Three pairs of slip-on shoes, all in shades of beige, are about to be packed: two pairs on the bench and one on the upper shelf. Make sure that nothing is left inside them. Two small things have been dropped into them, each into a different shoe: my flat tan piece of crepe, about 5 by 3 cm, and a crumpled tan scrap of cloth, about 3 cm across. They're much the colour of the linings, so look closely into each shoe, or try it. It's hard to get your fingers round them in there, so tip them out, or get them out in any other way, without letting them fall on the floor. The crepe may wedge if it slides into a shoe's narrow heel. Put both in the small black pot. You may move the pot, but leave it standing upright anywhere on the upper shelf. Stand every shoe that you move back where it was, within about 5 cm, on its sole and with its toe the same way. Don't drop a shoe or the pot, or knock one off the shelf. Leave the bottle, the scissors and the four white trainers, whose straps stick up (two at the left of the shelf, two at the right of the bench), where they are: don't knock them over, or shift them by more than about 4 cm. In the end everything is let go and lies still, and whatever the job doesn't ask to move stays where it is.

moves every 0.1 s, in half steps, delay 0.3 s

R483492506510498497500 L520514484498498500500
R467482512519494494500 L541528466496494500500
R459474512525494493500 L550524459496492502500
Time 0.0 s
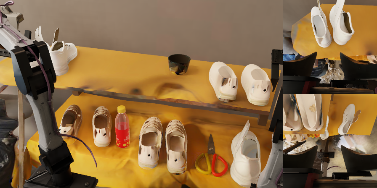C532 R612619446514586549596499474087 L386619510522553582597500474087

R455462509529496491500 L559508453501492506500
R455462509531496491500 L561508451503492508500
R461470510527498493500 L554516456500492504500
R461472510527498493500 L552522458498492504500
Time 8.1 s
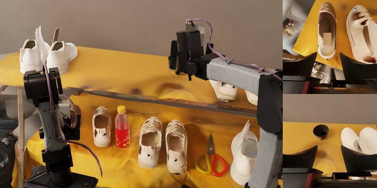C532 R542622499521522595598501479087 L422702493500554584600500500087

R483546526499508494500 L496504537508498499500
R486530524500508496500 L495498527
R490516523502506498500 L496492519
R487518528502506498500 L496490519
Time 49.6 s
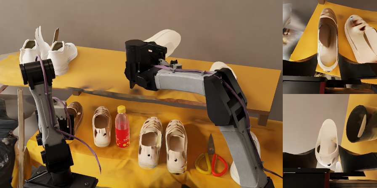C532 R512613506554501584498600500066 L419702500509541591600497492067

R504480498 L510512497490488503490
R506480495 L505512491486482503490
R504480496 L503508490488484501490
R504482498 L498508484492488499490
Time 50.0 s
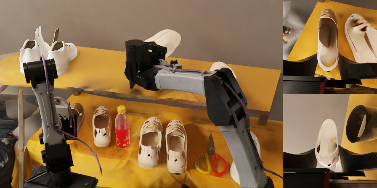C532 R512612506554501584498600500066 L421703502505543590600499495067

R504482498 L496510482494490499490
R504482498 L496510482494492499490
R504484498 L496510480494494501490
R504484498 L496510480494494501490
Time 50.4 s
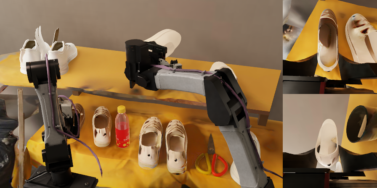C532 R512612506554501584498600500066 L422703503502545589600499498066

R504486498 L496510480494494501490
R504490498 L496510480494494501490
R502492498 L496510480494494501490
R502492498 L496510480494494501490
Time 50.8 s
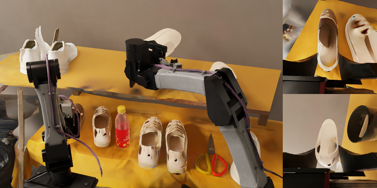C532 R512611506554501584498600500066 L422703503502545589600499498066

R502492498 L496510480494494501490
R502494498 L496510480494494501490
R502494498 L496510482494496501490
R502494498 L496508484494496499490
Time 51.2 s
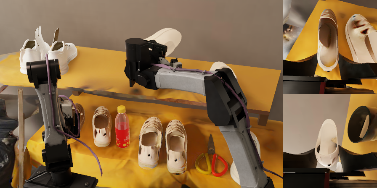C532 R512611506555501584499600500066 L422703503501545589600499499066

R502494498 L498508484494498499490
R502494498 L499508486
R502494498 L501508486
R502494498 L501508486
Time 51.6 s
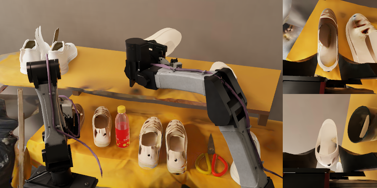C532 R512611506555501584499600500066 L422703502501545589600499499066

R502494498 L501508486
R502494498 L501508486
R502494498 L501508486
R502494498 L501508486
R502496498 L501508486
R502494498 L501508488
R502496498 L501508490
R502496498 L501508490
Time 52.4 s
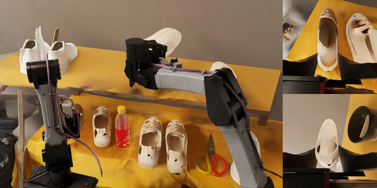C532 R512611506555501584499600500066 L422703502501546589600499500066

R502496498 L501508492
R504492498509500511490 L501508490498500500522
R508488497518500522490 L501508490498500500522
R510490495525502531490 L500508484494500499519
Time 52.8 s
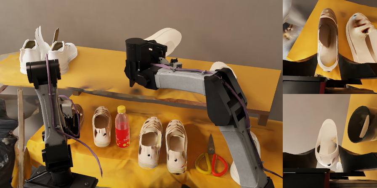C532 R512611506555501584499600500066 L422703502500546589600499500066

R512504495525502531490 L502504484492502499500
R510516497523502530490 L504498481492502499500
R508522497521500528490 L503486488498504502500
R506524497521500528490 L503488488498504502500
